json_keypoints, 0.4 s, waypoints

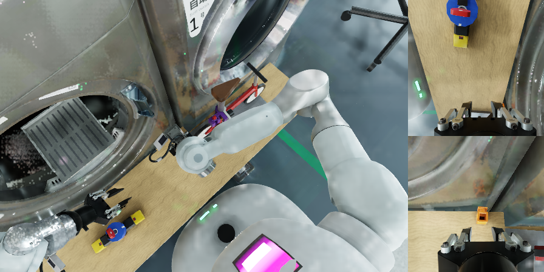R 464 -83 313, 43 -7 -90, 3 -99 10, 40. L 404 160 426, 5 -59 -81, 100 8 0, 36. Camera 203 13 1180, 23 -20 -95, -66 -75 0
{"right": {"points": [412.4, -74.7, 421.4, 462.6, -53.9, 310.3, 464.6, -113.1, 316.1]}, "left": {"points": [398.0, 231.2, 522.4, 431.8, 162.5, 425.8, 376.2, 158.0, 425.7]}}

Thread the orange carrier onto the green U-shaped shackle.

{"right": {"points": [430.1, -67.1, 411.6, 481.5, -54.9, 299.8, 479.6, -113.8, 308.4]}, "left": {"points": [397.8, 231.2, 522.2, 431.8, 162.4, 425.7, 375.9, 157.9, 425.5]}}
